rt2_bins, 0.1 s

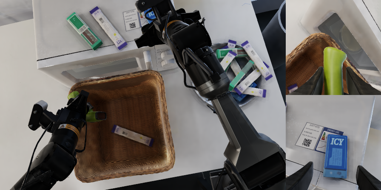R 468 -143 313, 62 14 -77, 26 -97 2, 63. L 309 116 257, 67 -3 -74, 57 -62 54, 31. Camera 158 -104 889, 22 6 -97, -16 -98 -10

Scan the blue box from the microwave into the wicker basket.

0 133 129 122 128 128 128 99 128 128 128 128 128 128 255
